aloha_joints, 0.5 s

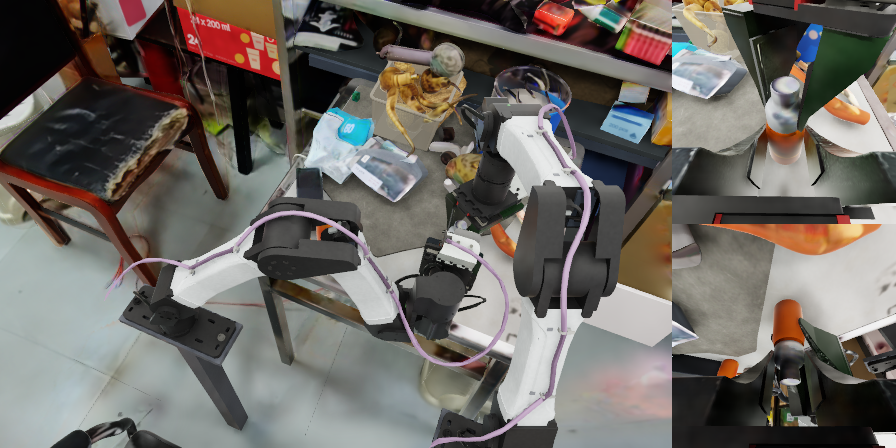R joints 23 114 96 -72 0 60, 321 -121 94, 0 -1 -100, -60 -80 1, 37. L joints -71 138 71 66 -74 -1, 312 -118 55, 100 5 0, 5 -100 0, 44. Camera -251 -122 854, 53 23 -81, 39 -92 0
[-1.236, 2.407, 1.233, 1.160, -1.286, -0.012, 0.51, 0.403, 1.995, 1.680, -1.261, 0.008, 1.049, 0.43]

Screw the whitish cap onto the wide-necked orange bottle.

[-1.237, 2.407, 1.232, 1.160, -1.285, -0.011, 0.00, 0.391, 1.904, 1.550, -1.229, 0.004, 1.667, 0.34]
